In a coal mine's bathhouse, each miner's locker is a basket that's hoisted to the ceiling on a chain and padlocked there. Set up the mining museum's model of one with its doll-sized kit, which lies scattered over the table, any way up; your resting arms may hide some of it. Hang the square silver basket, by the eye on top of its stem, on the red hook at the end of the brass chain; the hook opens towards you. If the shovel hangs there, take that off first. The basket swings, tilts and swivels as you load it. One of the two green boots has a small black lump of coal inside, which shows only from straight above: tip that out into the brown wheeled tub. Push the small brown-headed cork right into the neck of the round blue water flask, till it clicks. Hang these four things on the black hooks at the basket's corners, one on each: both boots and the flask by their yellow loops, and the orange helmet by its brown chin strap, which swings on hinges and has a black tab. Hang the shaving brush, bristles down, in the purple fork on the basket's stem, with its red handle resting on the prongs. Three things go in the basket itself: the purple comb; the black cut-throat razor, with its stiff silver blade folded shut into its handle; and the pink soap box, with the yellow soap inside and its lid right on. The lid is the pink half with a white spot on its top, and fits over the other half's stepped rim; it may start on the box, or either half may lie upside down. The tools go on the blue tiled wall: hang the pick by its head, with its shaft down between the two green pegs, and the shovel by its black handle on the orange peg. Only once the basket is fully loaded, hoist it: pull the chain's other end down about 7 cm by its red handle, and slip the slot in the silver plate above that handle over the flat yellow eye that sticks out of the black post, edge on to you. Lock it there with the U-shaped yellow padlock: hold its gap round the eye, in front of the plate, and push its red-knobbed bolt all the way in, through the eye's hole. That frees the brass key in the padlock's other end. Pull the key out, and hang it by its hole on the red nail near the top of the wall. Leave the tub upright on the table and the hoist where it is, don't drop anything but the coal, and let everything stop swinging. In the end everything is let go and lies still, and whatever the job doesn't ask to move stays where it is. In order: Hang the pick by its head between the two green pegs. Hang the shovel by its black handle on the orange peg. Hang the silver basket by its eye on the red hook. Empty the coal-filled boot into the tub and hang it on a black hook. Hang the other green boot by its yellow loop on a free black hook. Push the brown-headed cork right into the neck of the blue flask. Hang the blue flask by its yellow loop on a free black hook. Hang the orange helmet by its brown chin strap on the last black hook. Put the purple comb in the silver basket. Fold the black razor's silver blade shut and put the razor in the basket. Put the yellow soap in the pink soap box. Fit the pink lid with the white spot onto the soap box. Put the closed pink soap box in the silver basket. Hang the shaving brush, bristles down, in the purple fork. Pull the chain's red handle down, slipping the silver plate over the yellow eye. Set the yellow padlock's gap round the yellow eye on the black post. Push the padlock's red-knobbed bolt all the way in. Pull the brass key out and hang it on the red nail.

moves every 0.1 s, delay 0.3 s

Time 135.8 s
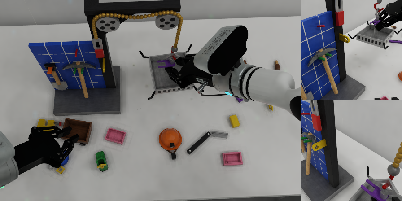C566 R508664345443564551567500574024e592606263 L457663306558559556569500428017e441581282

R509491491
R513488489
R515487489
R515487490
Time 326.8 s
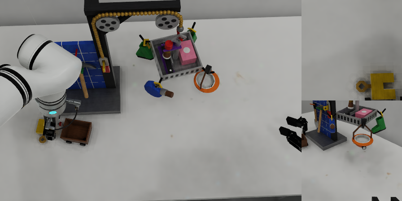C566 R565663310438558552564500577021e630567249 L438693320479598502510500599043e436589276

L500505500
L500502501
hold
L500500501501500499479
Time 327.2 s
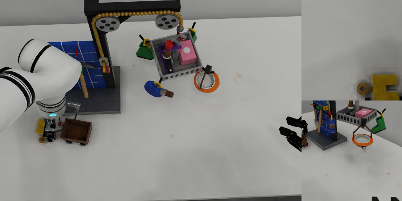C566 R565663310438558552564500577021e630567249 L437695320478598502510500599043e438590275

L500500500500500499479
L498500500500500500486
L499500500500500500489
L501500500500500500489
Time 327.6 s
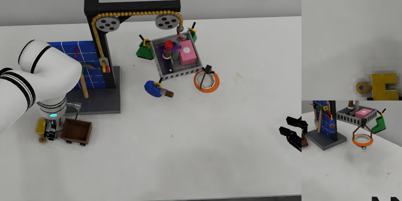C566 R565663310438558552564500577021e630567249 L437696320479598502510500599036e438590275

L500500500500500500489
hold
hold
R487501498497502506507 L500488500
